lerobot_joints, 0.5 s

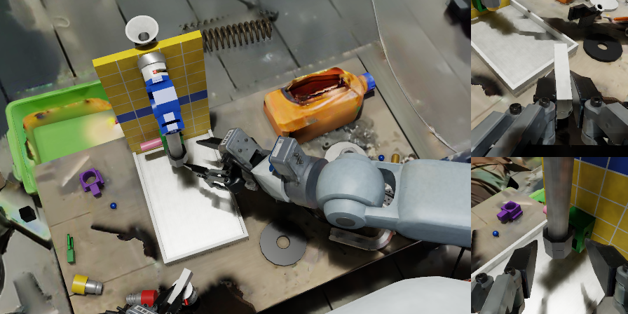R joints -41 33 -29 117 52 -16 14, 462 -48 114, 66 57 -49, 65 -76 1, 46. L joints 78 -14 20 -134 -40 -2 -14, 259 58 111, 54 -68 -50, -75 -66 9, 12. Camera 100 30 984, 35 -15 -92, -39 -92 0
{"right_j1.pos": -41.0, "right_j2.pos": 33.2, "right_j3.pos": -29.5, "right_j4.pos": 117.3, "right_j5.pos": 52.1, "right_j6.pos": -16.2, "right_j7.pos": 14.4, "right_grip.pos": 45, "left_j1.pos": 77.6, "left_j2.pos": -13.8, "left_j3.pos": 20.2, "left_j4.pos": -133.6, "left_j5.pos": -39.9, "left_j6.pos": -1.8, "left_j7.pos": -13.6, "left_grip.pos": 12}

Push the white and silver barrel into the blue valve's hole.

{"right_j1.pos": -41.0, "right_j2.pos": 33.2, "right_j3.pos": -29.5, "right_j4.pos": 117.3, "right_j5.pos": 52.1, "right_j6.pos": -16.2, "right_j7.pos": 14.4, "right_grip.pos": 45, "left_j1.pos": 75.3, "left_j2.pos": -15.2, "left_j3.pos": 15.0, "left_j4.pos": -135.1, "left_j5.pos": -63.5, "left_j6.pos": -3.4, "left_j7.pos": -14.4, "left_grip.pos": 0}
